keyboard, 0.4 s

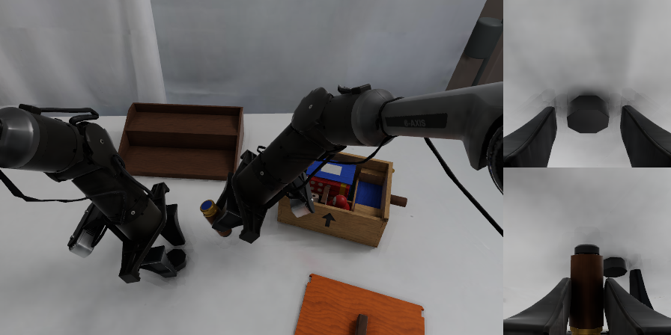R -50 418 344, -62 79 -2, 1 -2 -100, 24. L -132 463 307, 35 94 -2, 7 0 100, 51. Camera 485, -1 67 74, 100 1 0

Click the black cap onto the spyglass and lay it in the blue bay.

R> x24 L> f1
